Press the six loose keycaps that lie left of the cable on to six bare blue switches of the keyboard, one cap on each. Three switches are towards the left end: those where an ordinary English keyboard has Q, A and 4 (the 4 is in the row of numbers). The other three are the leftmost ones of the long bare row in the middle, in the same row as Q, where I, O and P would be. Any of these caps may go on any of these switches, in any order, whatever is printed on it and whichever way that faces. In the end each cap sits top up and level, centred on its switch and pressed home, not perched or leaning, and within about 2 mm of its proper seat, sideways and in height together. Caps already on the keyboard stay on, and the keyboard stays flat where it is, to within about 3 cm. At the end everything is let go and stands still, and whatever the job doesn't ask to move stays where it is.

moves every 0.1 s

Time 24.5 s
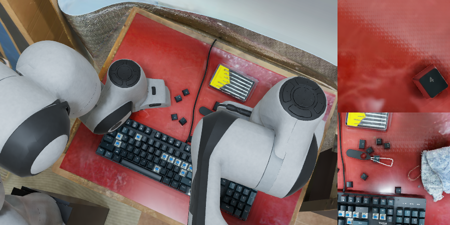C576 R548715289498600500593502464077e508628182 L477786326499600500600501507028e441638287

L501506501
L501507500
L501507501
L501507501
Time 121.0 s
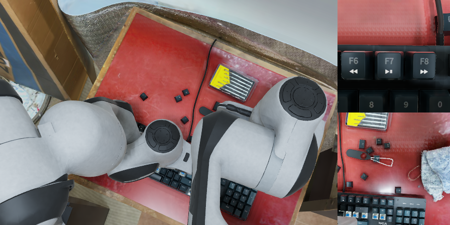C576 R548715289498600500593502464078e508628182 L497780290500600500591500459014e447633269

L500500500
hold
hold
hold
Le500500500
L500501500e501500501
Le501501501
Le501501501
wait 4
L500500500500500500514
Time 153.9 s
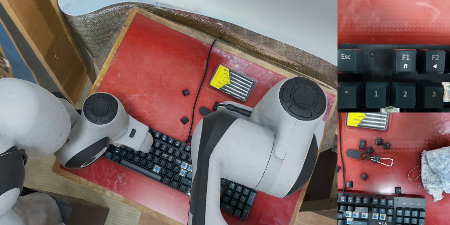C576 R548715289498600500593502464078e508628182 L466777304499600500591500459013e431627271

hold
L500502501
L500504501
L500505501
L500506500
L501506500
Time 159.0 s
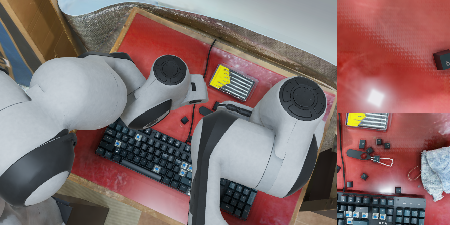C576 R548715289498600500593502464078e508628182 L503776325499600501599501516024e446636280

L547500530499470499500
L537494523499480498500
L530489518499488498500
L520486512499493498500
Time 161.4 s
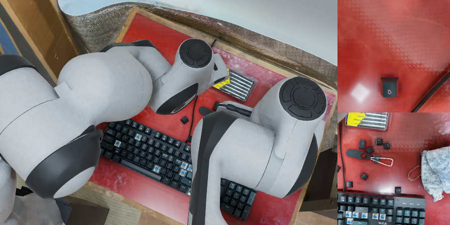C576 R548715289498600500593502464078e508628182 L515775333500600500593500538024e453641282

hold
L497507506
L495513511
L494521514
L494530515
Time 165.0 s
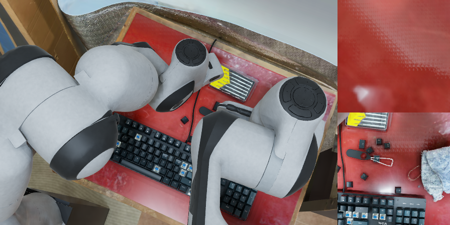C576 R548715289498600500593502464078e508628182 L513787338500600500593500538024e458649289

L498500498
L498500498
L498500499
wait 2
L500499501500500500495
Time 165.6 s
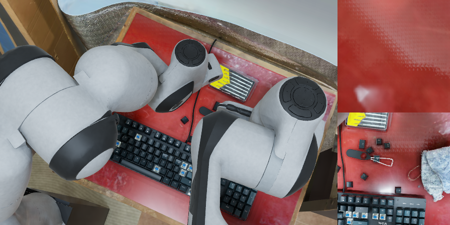C576 R548715289498600500593502464078e508628182 L513787337500600500593500538024e458649289

L501499501500500500495
L501500501500500500495
L501500501500500500495
L501501501500500500495
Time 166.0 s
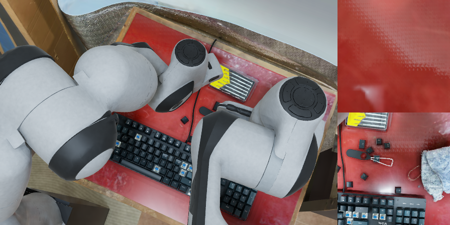C576 R548715289498600500593502464078e508628182 L513787337500600500592500538013e457648288

L501501501500500500495
L501501501500500500495
L499493499500500500495
L497485498500500500508
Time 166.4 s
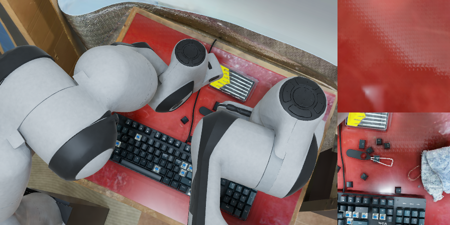C576 R548715289498600500593502464078e508628182 L513787337500600500592500538012e457648288

L484472487500502500500
L471461477500504500500
L453459462500512500500
L439460451500518500500
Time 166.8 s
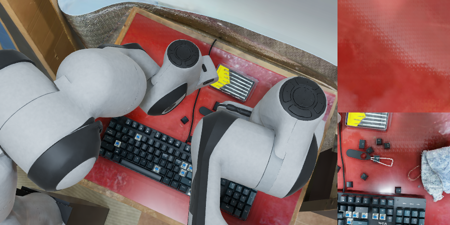C576 R548715289498600500593502464078e508628182 L507779332500600499595501532013e451641283

L430467444501526500500
L426474441501531499500
L427482442502535499500
L430488444503538499500
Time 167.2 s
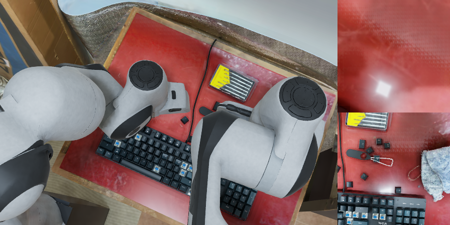C576 R548715289498600500593502464078e508628182 L486772316499600497600501502013e437630273

L438495451503537498500
L446499456503535498500
L458504466503529498500
L468508473502523498500
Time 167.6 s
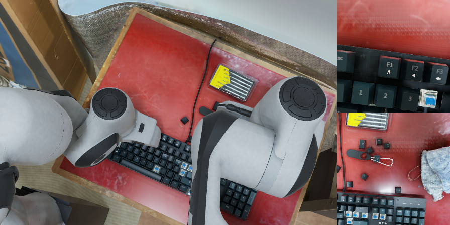C576 R548715289498600500593502464078e508628182 L469773303499600498595501468013e429626267

L481510484502515499500
L490511491502508499500
L498507498502504499500
L502506501
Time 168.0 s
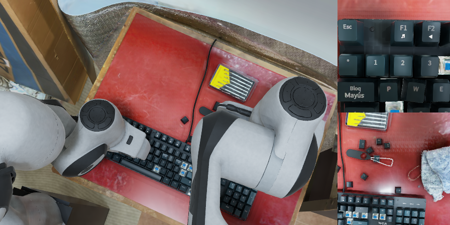C576 R548715289498600500593502464078e508628182 L464775299499600499591501460013e428625266

L504505501
L505505501
L505505501
L505505501
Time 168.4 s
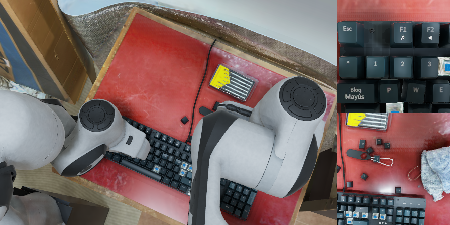C576 R548715289498600500593502464078e508628182 L464775300499600499591501459013e428625267

L504505501
L503504500
L503503501
L503501502
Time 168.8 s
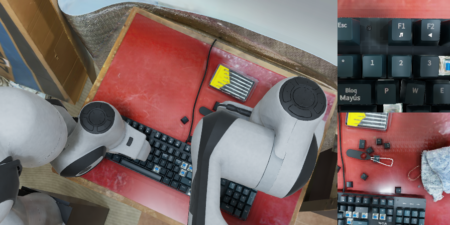C576 R548715289498600500593502464078e508628182 L465777299499600500591501459013e430626268

L503500502
L502499502
hold
hold
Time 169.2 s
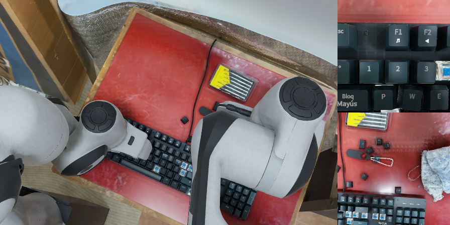C576 R548715289498600500593502464078e508628182 L466777300500600500591500459013e430626269

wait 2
L500500499
L500501499
L500503499
L499505500
L499506500
L500507500
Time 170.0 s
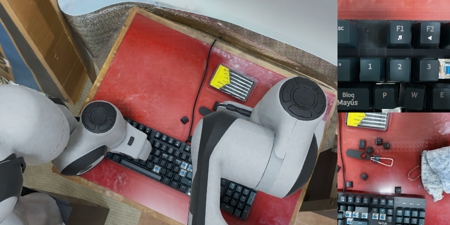C576 R548715289498600500593502464078e508628182 L465777300499600500591501459013e431627269

L501507501
L502507501
L502506501
L502506501
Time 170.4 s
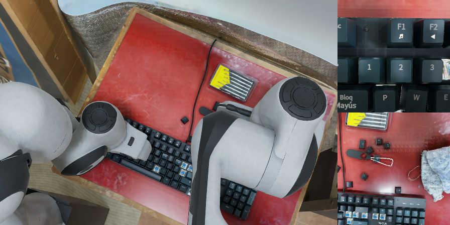C576 R548715289498600500593502464078e508628182 L465778300499600500591501459013e432627271

L502506501
L501506500
L500505500
L500504500
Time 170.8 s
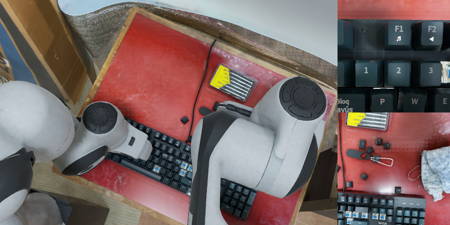C576 R548715289498600500593502464078e508628182 L466779300499600500591501459013e433628272

L500503500
L499503499
L499503500
L499502500
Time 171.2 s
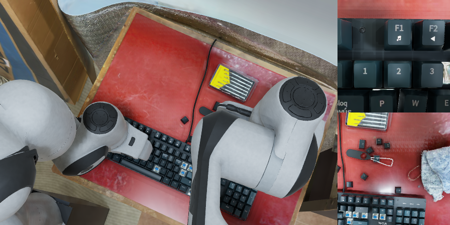C576 R548715289498600500593502464078e508628182 L466780300499600500591501459013e434628272

hold
hold
hold
L499500500500500500514
L500499500
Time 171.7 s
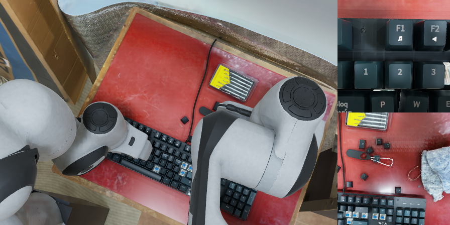C576 R548715289498600500593502464078e508628182 L465780300499600500591501460019e434628272

L500498499
L502497496500501500496
L501492496
L501487495
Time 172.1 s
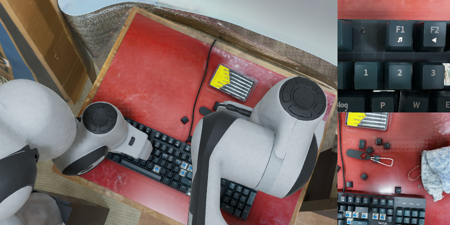C576 R548715289498600500593502464078e508628182 L466780300500600500591500459015e434628272

L500483497
L500479497
L507475502
L512472507500500499500
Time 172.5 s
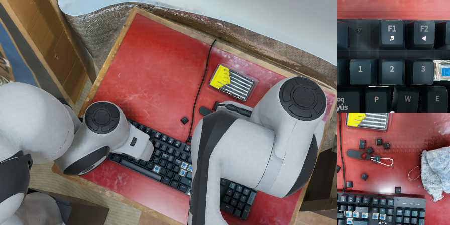C576 R548715289498600500593502464078e508628182 L467778299499600499591501459016e432627270

L522474513501508499500
L530477517501516499500
L537483521500528499506
L541488523500538500506
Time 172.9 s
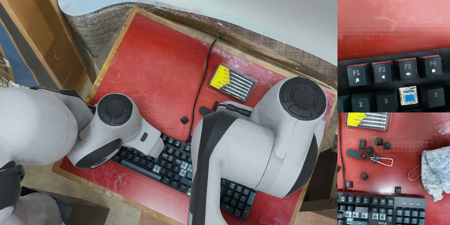C576 R548715289498600500593502464078e508628182 L476773304500600501583501444018e431626268

L543494524499548500506
L544500525499555501500
L543504525499561501500
L542507524499564501500
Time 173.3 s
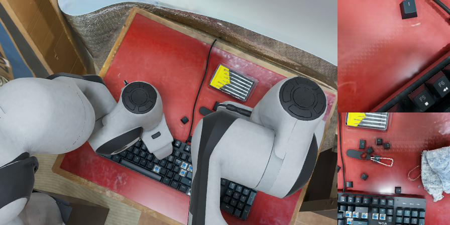C576 R548715289498600500593502464078e508628182 L488772310500600502541501409021e435629272

L539507523499566501500
L536506521499567501500
L533504519499564501500
L530502518499561501500
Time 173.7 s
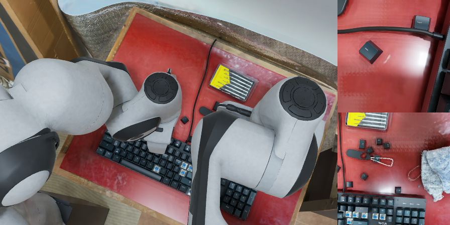C576 R548715289498600500593502464078e508628182 L498775315501600501475501403021e440633280

L527500516499553501500
L524498515499547501500
L520497513500535501500
L517497512500525501500
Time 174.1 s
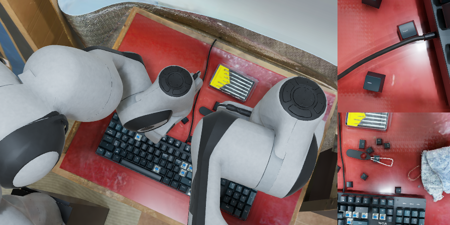C576 R548715289498600500593502464078e508628182 L505777318500600501436501423021e442636285

L513496509500515500500
L511495508499509500500
L507494506499505500500
L504493505500504501500
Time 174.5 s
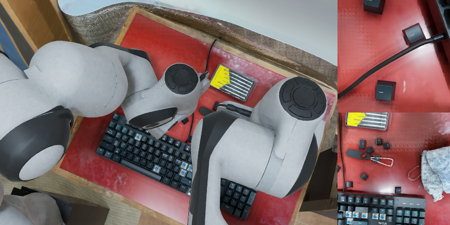C576 R548715289498600500593502464078e508628182 L508778319501600500430501428021e443638287

L502492504500503501500
L501492504
L501492504
L501492503
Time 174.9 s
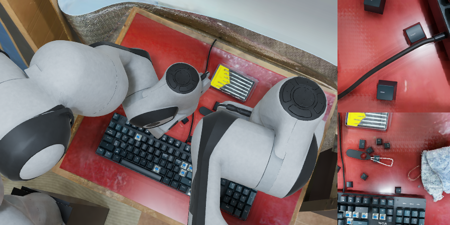C576 R548715289498600500593502464078e508628182 L508777320500600500429500429021e443638287

L501492503
L500493502
L499494501
L498495500
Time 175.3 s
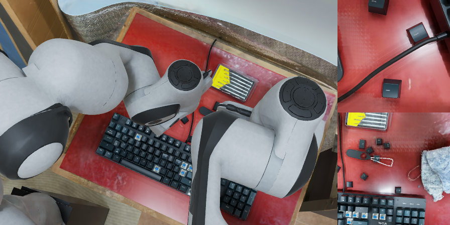C576 R548715289498600500593502464078e508628182 L509776321500600500428500430021e442638288

L498496499
L498497499
L498498498
L498499498
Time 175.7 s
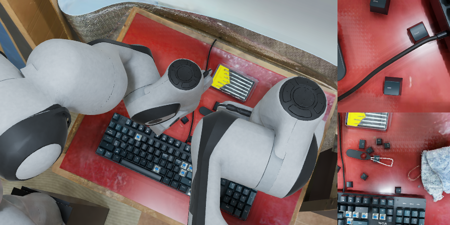C576 R548715289498600500593502464078e508628182 L509776321500600500428500430021e442638287

L498500497
L498500497
L499500497
hold
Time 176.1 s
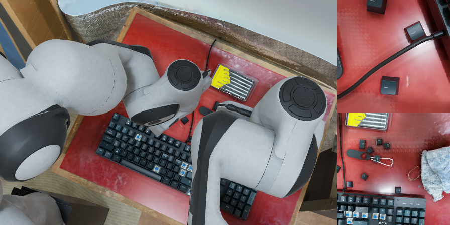C576 R548715289498600500593502464078e508628182 L508776320499600500428500431021e442638287

hold
hold
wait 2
L501508500500499499507
L501515500500499499507
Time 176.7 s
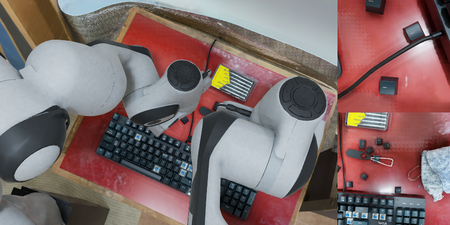C576 R548715289498600500593502464078e508628182 L508776320499600500428500431024e442638287

L501523500500499499505
L502531501
L503531502
L503529502
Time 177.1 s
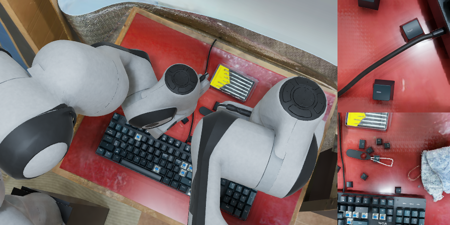C576 R548715289498600500593502464078e508628182 L507780319500600500428500430026e444639288

L504524504
L506519506
L507516507
L507515507
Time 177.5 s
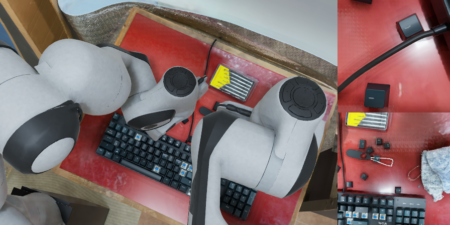C576 R548715289498600500593502464078e508628182 L506783319500600499429500430026e445641290

L507515507
L507516507
L507515507
L507514507
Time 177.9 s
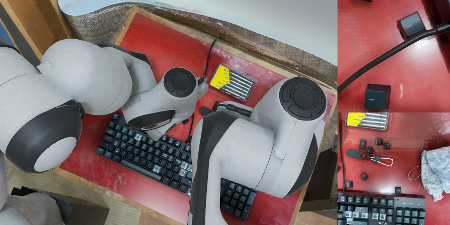C576 R548715289498600500593502464078e508628182 L507784319500600499429500430026e446642290

L507513506
L507512506
L506511505
L504509504
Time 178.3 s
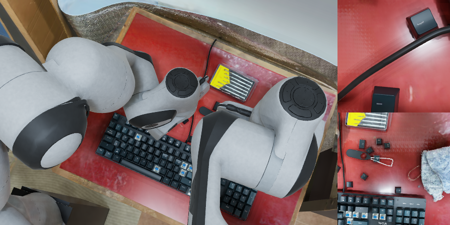C576 R548715289498600500593502464078e508628182 L508786320500600500429500430026e447643292

L502505502
hold
L500497500
L499496500
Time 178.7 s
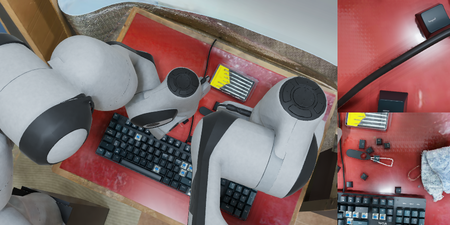C576 R548715289498600500593502464078e508628182 L509788321500600500429500430026e449645293

L499495500
L499496499
L498496499
L498496499
L498496499
L498496499
L498497498
L497498498
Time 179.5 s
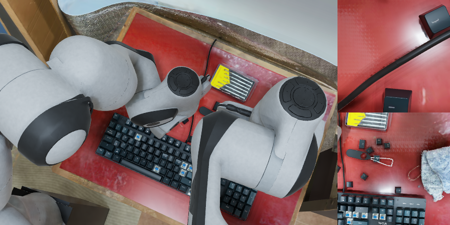C576 R548715289498600500593502464078e508628182 L509787321501600501429501430026e448645293

L497499497
L497500497
L498500498
hold
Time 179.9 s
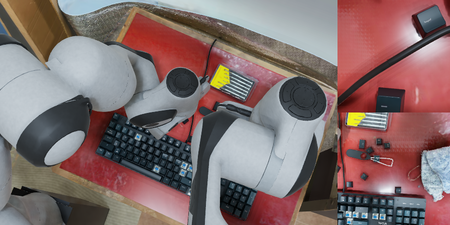C576 R548715289498600500593502464078e508628182 L508787320500600500429501430026e448644292

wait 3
L502501499
L504501497
L505501496
L506502495
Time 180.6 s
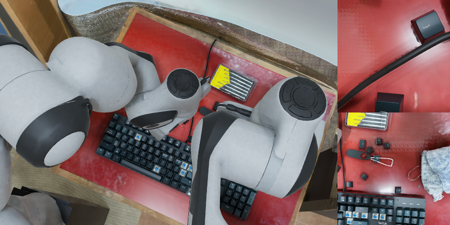C576 R548715289498600500593502464078e508628182 L509787319501600500429501430026e448644292

L506502495
L506502496
L505502497500500501495
L504502499500500501495
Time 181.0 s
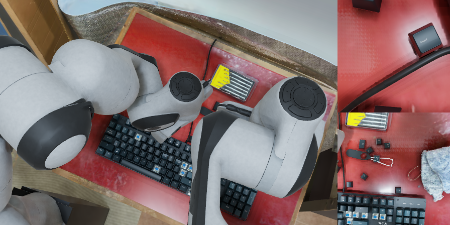C576 R548715289498600500593502464078e508628182 L510787318500600500429500430020e449644292

L503502500
L503501502500500500506
L503501502
L503501503
L503501503
L503501503
L503501502
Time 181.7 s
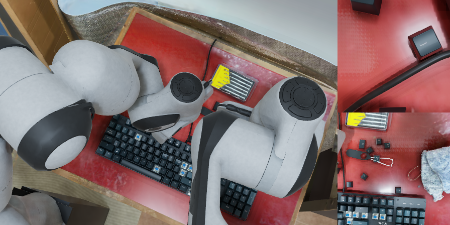C576 R548715289498600500593502464078e508628182 L510787318500600500429500430019e449644291

L502502502
L501502501
L501502500
L501503500
L501503500
L501503500
L501503500
L501503500
L501502500
L501502500
L500502500
L500502500
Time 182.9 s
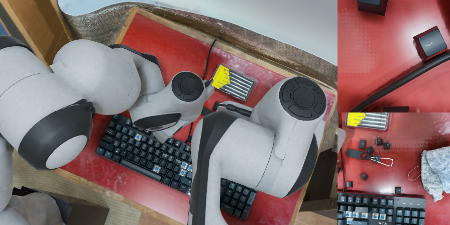C576 R548715289498600500593502464078e508628182 L511787318500600500429500430019e449644292

L500502499
L499502499
L499502499
L499502499
L499502499
L499502499
L499502499
L499502499
L499502499
L499502499
L499502499
L499502499
L499502499
L499502499
L499502499
L499502499
L499502499
L499502499
L499502499
L499502499
L499502499
L499502499
L499502499
L499502499
L499502499
L499502499
L499502499
L499502499
L499502499
L498501498
L497500497
L497501497
L497501497
L498501497
L498502496
L499502496
L499502495
L499502496
L499502496
L499502496
L499502496
L499502496
L499502496
L499502496
L499502496
L499502496
L499502496
L499502496
L499502496
L499502496
L498502496
L498502497
L498502497
L498502497
L498502497
L498502497
L498502497
L498502497
L498502497
L498502497
L498502497
L498502497
L498502497
L498502497
L498502497
L498502497
L498502497
L498502497
L498502497
L498502497
L498502497
L498502497
L498502497
L498502497
L498502497
L498502497
L498502497
L498502497
L498502497
L498502497
L498502497
L498502497
L499499498
L499496500
L499495500
L499493500
L499493500
L499493500
L499493500
L499493500
L499493500
L499494501
L498494502
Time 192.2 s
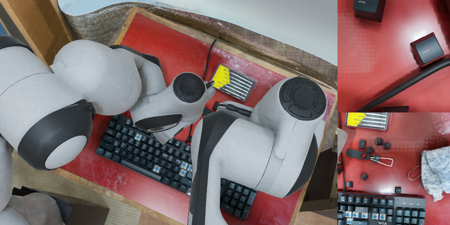C576 R548715289498600500593502464078e508628182 L511787317500600500428500430019e449644292

L498494503
L499494503
L499495501
L499497499
